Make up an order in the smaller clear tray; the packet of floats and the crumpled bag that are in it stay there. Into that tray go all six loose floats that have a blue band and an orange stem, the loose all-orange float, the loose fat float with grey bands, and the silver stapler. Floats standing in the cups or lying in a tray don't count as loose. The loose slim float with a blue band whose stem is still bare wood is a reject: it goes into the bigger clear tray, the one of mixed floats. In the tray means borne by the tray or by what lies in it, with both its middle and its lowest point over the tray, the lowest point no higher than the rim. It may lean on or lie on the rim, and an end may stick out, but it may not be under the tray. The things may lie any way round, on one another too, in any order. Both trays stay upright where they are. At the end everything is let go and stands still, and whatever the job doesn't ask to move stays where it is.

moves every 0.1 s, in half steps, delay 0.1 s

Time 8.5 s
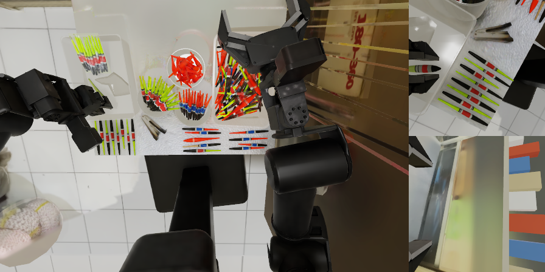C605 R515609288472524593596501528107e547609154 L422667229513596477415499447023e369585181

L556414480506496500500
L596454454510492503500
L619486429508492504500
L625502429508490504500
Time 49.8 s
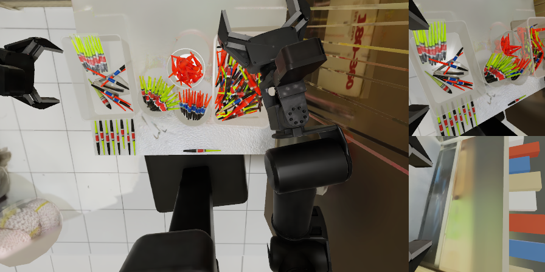C605 R515609288472524593596501528107e547609154 L414643251549586489477500403107e360575179

hold
hold
hold
hold
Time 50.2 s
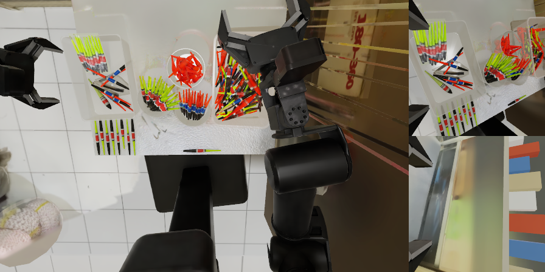C605 R515609288472524593596501528107e547609154 L414643251549587489477500403107e360575179

hold
hold
hold
hold
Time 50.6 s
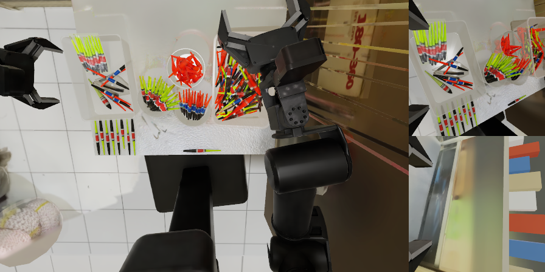C605 R515609288472524593596501528107e547609154 L414643251549587489478500403107e360575179

done
